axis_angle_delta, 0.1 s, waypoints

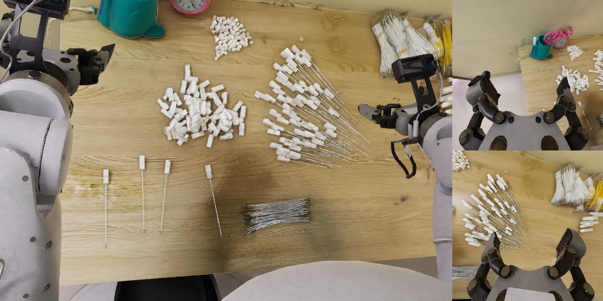R 422 -363 141, 65 -2 -76, 16 -97 17, 121. L 459 242 249, 81 -13 -57, -15 -99 1, 121. Camera 152 201 857, 22 -29 -93, -7 -96 28

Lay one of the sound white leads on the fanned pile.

right position: -5.5 -13.3 -2.6; rotation: -0.67 0.74 -0.10 15.4
